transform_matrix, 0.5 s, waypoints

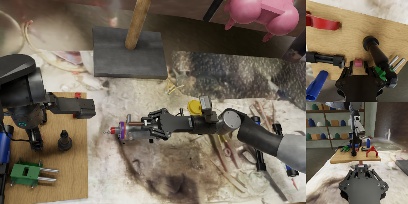R 394 6 92, 1 100 0, 100 -1 0, 18. L 374 282 44, -1 0 -100, -98 -20 1, 33. Camera 154 193 707, 43 -30 -85, -11 -95 28
right matrix: 0.001 1.000 0.013 0.394 -0.005 -0.013 1.000 0.006 1.000 -0.001 0.005 0.092; gripper: 0.018
left matrix: 0.203 -0.979 -0.007 0.374 -0.979 -0.203 -0.003 0.282 0.001 0.008 -1.000 0.044; gripper: 0.033

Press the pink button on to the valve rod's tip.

right matrix: 0.002 1.000 0.012 0.394 -0.005 -0.012 1.000 0.006 1.000 -0.002 0.005 0.092; gripper: 0.000
left matrix: 0.203 -0.979 -0.001 0.374 -0.979 -0.203 0.002 0.281 -0.002 0.000 -1.000 0.043; gripper: 0.000
